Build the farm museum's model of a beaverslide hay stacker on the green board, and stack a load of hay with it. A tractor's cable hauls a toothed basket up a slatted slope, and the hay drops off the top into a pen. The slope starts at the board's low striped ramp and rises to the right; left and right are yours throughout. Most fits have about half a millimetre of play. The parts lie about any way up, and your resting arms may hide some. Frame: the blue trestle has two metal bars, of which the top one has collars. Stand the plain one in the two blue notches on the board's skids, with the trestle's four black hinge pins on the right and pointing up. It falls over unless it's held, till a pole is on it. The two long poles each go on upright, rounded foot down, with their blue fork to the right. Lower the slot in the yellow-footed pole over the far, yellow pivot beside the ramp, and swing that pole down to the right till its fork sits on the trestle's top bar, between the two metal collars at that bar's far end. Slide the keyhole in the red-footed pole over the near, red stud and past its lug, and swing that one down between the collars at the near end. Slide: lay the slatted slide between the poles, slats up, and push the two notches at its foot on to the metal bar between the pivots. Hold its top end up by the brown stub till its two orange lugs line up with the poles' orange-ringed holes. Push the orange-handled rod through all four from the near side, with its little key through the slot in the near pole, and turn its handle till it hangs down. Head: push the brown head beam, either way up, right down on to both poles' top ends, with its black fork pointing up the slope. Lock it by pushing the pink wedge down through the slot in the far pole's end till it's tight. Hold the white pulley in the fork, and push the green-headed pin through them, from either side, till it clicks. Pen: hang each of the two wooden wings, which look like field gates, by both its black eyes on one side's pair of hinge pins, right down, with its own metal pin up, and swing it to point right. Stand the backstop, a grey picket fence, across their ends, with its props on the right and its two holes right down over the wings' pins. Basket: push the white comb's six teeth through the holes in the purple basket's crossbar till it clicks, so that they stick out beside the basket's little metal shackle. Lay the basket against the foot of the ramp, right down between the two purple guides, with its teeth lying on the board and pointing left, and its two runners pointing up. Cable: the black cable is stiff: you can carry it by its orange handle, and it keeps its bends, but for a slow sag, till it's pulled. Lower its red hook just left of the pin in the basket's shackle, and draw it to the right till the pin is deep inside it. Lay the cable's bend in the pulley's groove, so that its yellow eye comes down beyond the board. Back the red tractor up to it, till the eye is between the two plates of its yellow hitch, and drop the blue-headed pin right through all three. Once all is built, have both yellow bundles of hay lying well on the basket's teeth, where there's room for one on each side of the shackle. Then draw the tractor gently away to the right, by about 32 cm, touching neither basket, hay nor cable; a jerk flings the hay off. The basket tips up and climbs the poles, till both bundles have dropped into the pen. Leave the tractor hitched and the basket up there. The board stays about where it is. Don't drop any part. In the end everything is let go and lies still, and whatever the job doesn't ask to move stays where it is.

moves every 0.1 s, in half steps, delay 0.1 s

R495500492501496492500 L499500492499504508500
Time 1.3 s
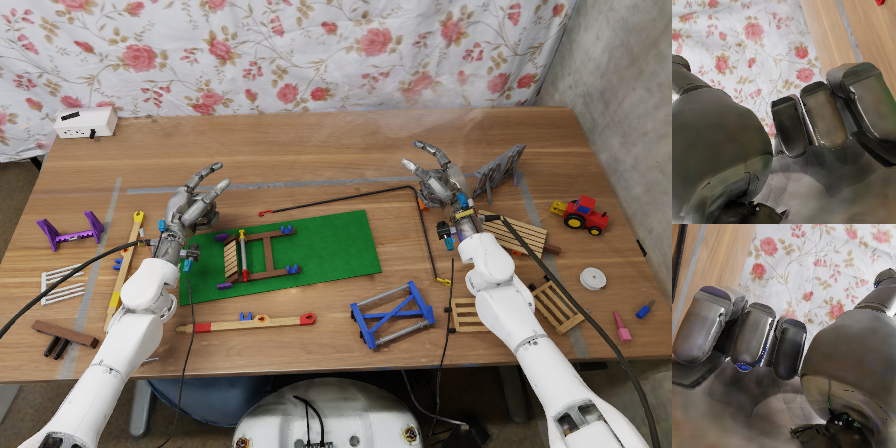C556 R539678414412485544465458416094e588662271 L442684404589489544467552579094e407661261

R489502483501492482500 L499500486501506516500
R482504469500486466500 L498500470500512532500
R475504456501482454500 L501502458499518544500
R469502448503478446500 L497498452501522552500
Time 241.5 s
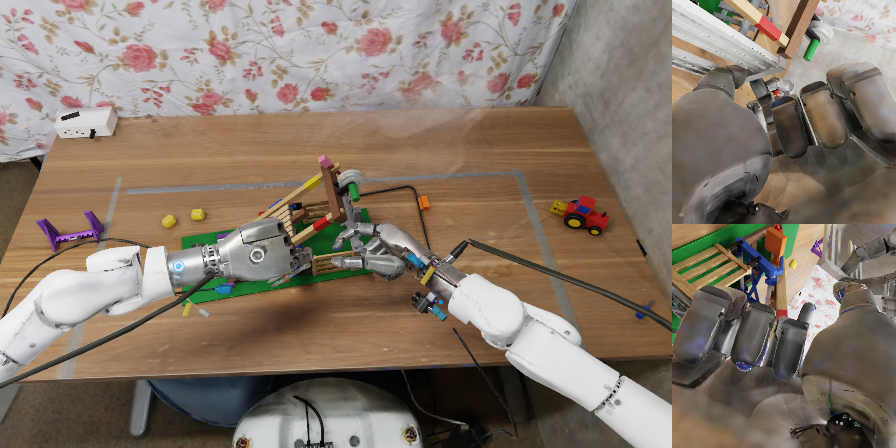C556 R501671352405530492496464407026e616642251 L485670352529570566583447520005e378632258

L526484502503514510497
L512490503504508504497
L504494502
hold
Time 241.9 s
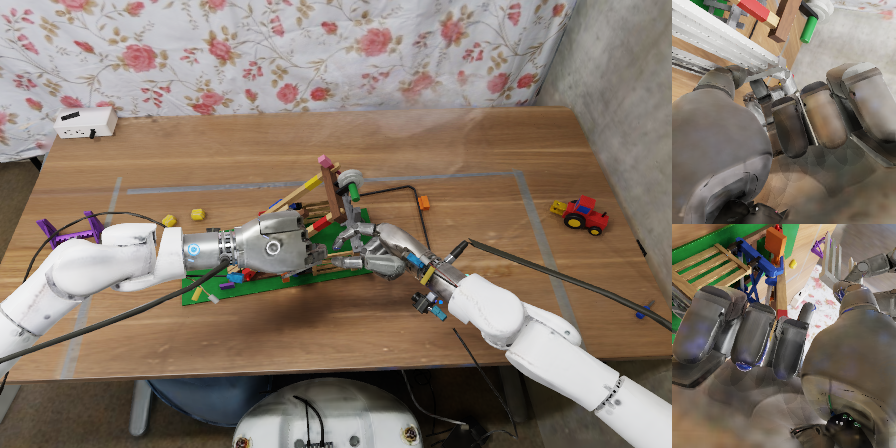C556 R501671352405530492496464407026e616642251 L488669352530570565585450514005e380634264

hold
hold
hold
hold
hold
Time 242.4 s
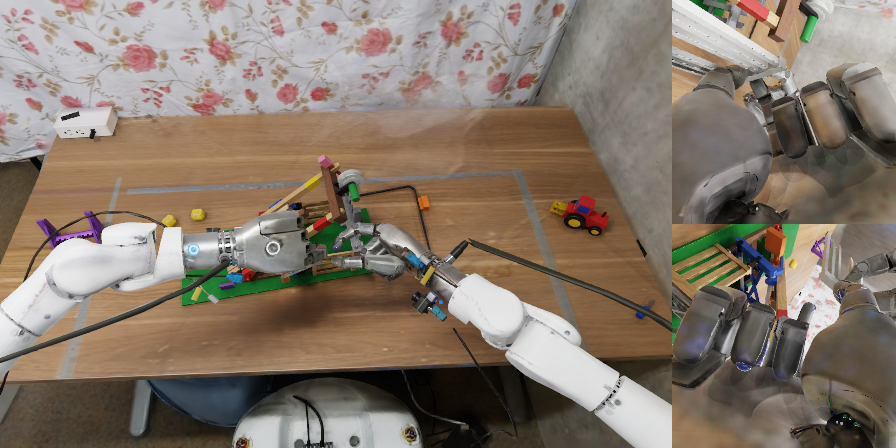C556 R501671352405530492496464407026e615642251 L488668352530569565586450513005e380633265

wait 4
R484506499500498502496
R472510498
R476510496
R480508499498498500500
R482508499
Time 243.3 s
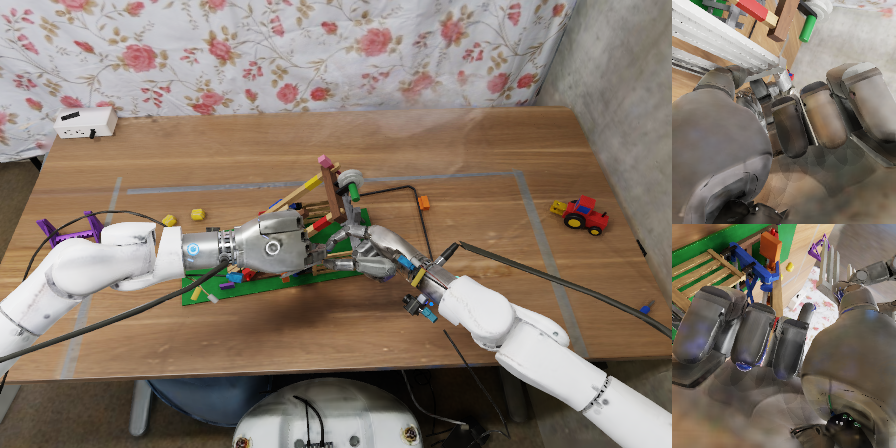C556 R496673352405529491498464407025e613645252 L488668352530569565586450513005e380633265

R482506499
R486508499498498500500
R492504499
R494504500
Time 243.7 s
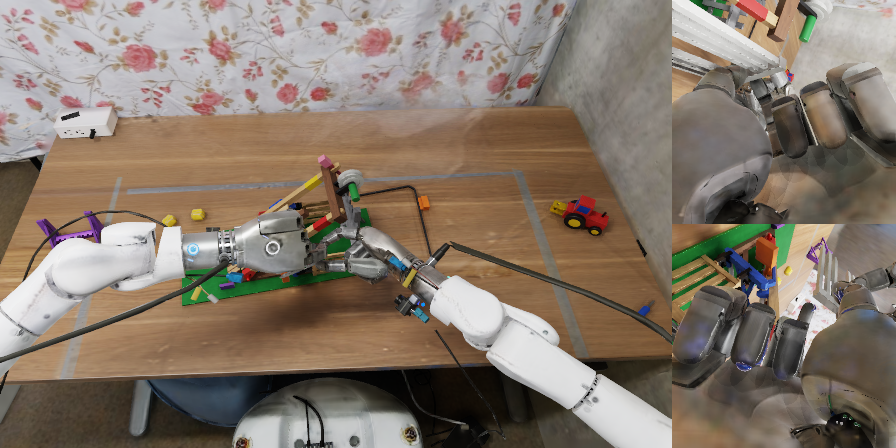C556 R494673352405529490499463407025e612647253 L488668352530569565586450513005e380633265

R492506499
R490506499500500500491
R490504499500500500491
R496504500500500500482
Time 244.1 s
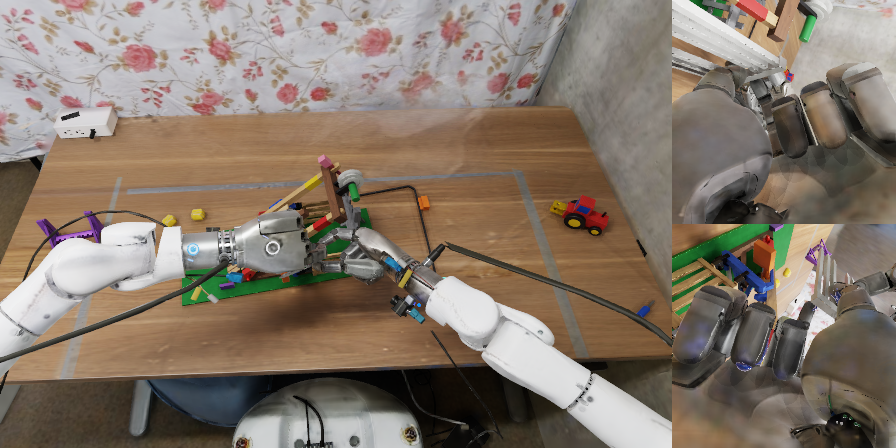C556 R492674351405528489499463407015e611648254 L488668352530569565586450513005e380633265

R500502502500500500486
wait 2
R502504502
R502504502
hold
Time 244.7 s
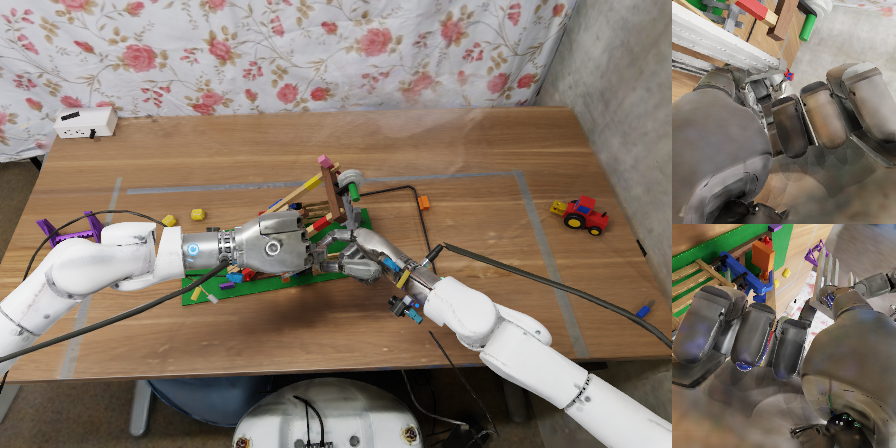C556 R491674351405528489499463407006e610648254 L488668352530569565586450513005e380633265

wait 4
L498502500498498500518
L498500500500498500518
L498500500500500500512
R498494498 L502500498
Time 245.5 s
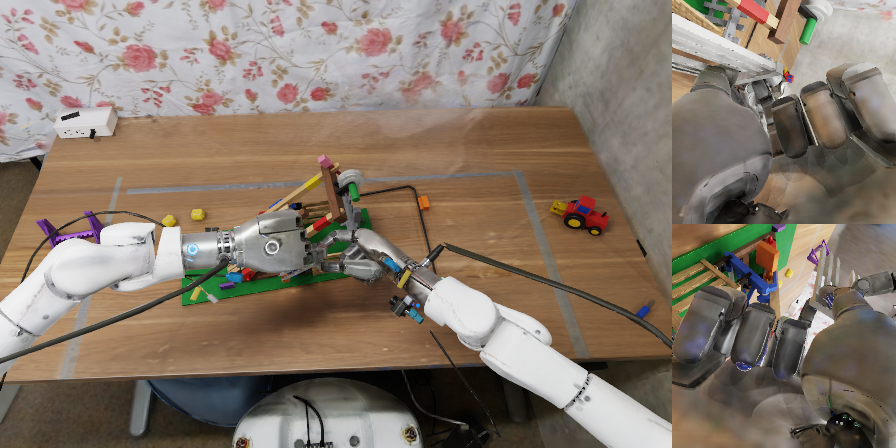C556 R492675352405529490499462407005e610648254 L488668353530570565586450514018e380633264

R498494498
R498494498
R498496498
hold
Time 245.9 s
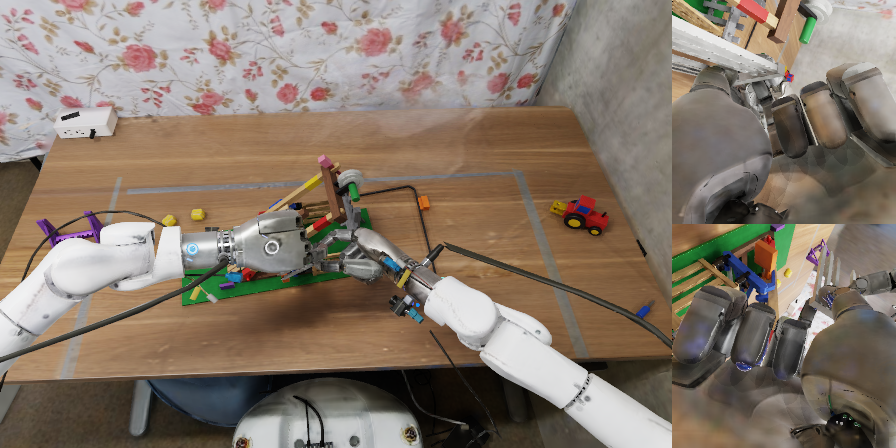C556 R492674352405528489499463407005e610648254 L488668352530570565586450514018e380633264

hold
L499492490
L493482484
L482470471500498500500
L474460464500494498500
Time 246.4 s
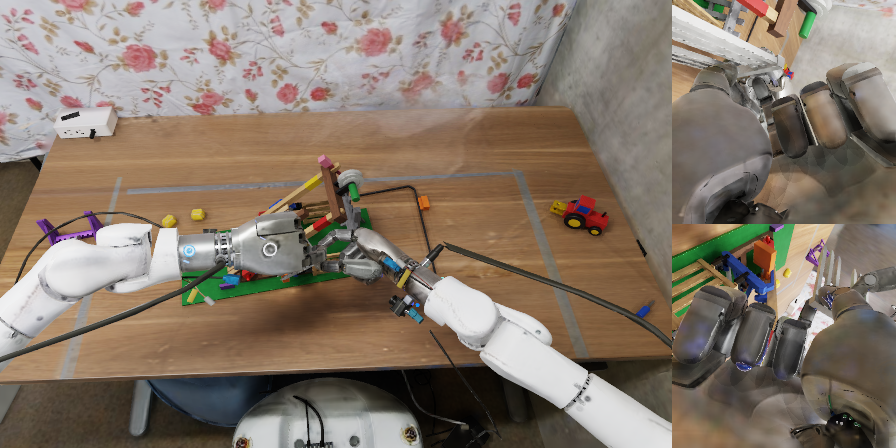C556 R491674352405528489499463407005e610648254 L487665349530570564585450515018e377628260

L448472467499478486500
L426488471498464474500
L408512472494456470500e485460361
L405516476494454466500e516538343
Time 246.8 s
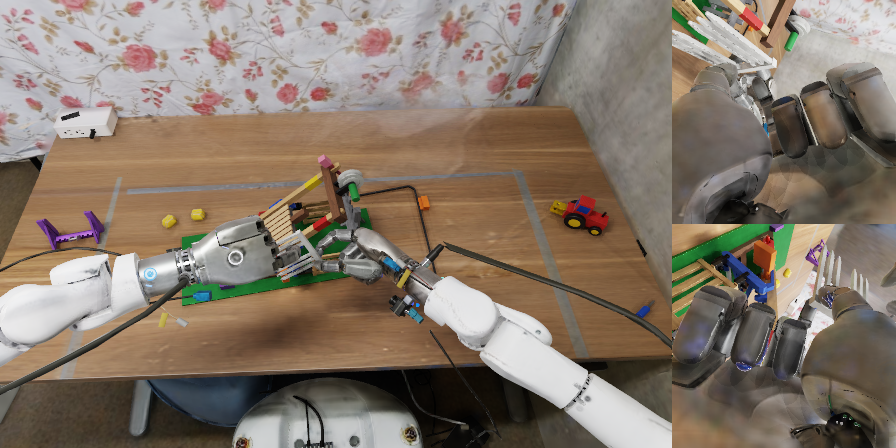C556 R492674352405528489499463407005e610648254 L476662344528567569573439530019e372620242

L381514486495442458505e536574322
L356520497493434455505e550568321
L356530499491438459500
L382530500492448463500
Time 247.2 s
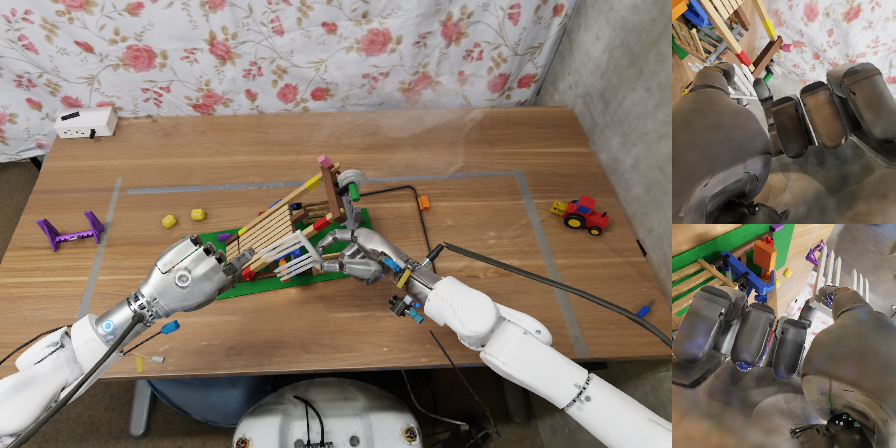C556 R492674352405528489499463407005e610648254 L454665343519563575537424554023e379630217

L395526507494452464500
L399530510492450463500
L399534512492450463500
L401536514492452463500
